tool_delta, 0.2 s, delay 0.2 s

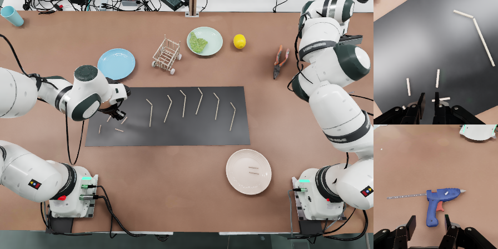R 697 924 625, 14 74 -66, -98 0 -21, 54. L -324 942 399, -3 100 1, 89 3 -45, 20. Camera 1017, 0 93 36, 100 0 0

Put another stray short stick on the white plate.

R500500500500500500499 L496448516496500494501
